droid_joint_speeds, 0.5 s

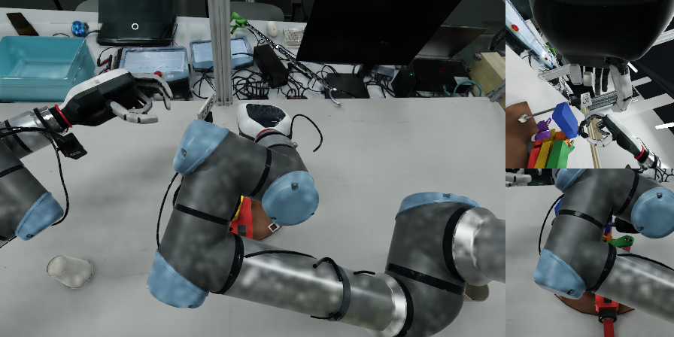R joints 31 -23 88 -267 -53 -72, 598 -56 266, 10 50 -86, 98 -20 0, 65, tips -29 98 197, -28 176 197, -52 159 185, -19 106 114, -62 116 85. L joints -53 -117 -101 5 95 29, 631 133 366, -32 -87 37, -93 37 7, 59, tips -66 -93 182, -64 -171 185, -84 -159 173, -37 -102 119, -79 -117 77. Camera 186 -29 844, 50 -7 -86, -6 -100 5

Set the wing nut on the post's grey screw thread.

[-0.09, 0.25, -0.50, -0.39, 0.21, 0.70, 0.83, 0.000, 0.000, 0.000, 0.000, 0.000, 0.000, 0.000, 0.000, 0.000, 0.000, 0.000, 0.000, 0.000, 0.000, 0.000, 0.00, 0.00, 0.00, 0.00, 0.00, 0.00, 0.42, 0.000, 0.000, 0.000, 0.000, 0.000, 0.000, 0.000, 0.000, 0.000, 0.000, 0.000, 0.000, 0.000, 0.000, 0.000]
